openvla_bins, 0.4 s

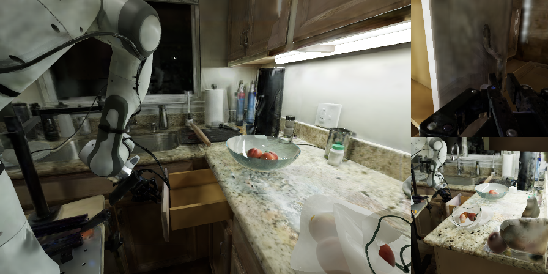R -210 268 720, 64 66 38, -73 68 5, 18. Camera 350, -1 -95 -31

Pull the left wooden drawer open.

111 106 117 127 128 132 76
